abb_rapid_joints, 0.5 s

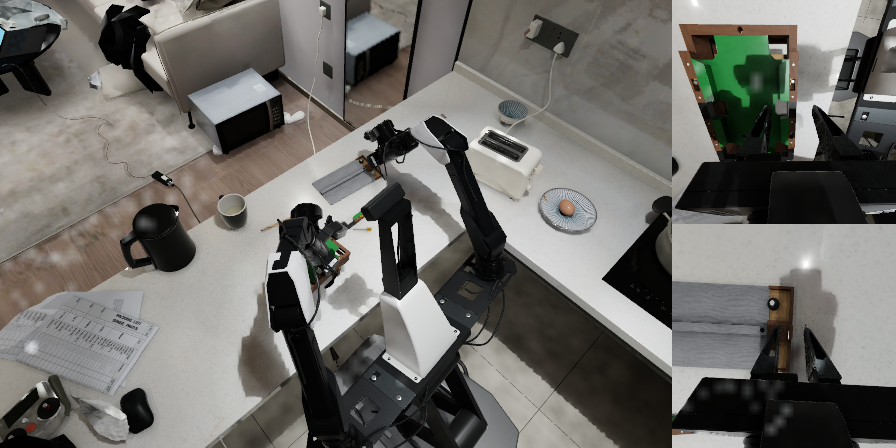R joints -9 114 -76 -2 1 3, 497 -409 32, 56 -12 -82, -19 -98 2, 27. L joints -47 106 -98 58 2 44, 272 67 148, -2 -30 -95, -100 -2 3, 50. Camera -158 469 1154, 41 -42 -81, -72 -69 0
T_ROB_R: MoveAbsJ [-8.8,114.5,-76.0,-1.6,0.9,3.4], vmax, fine, tool0;
T_ROB_R: g_MoveTo 27.4;
T_ROB_L: MoveAbsJ [-46.8,105.9,-97.9,58.3,1.7,43.9], vmax, fine, tool0;
T_ROB_L: g_MoveTo 49.5;

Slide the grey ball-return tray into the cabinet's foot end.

T_ROB_R: MoveAbsJ [-8.8,115.1,-76.0,-2.2,0.8,3.5], vmax, fine, tool0;
T_ROB_R: g_MoveTo 0.0;
T_ROB_L: MoveAbsJ [-39.3,105.7,-94.3,42.5,-14.0,49.2], vmax, fine, tool0;
T_ROB_L: g_MoveTo 56.1;
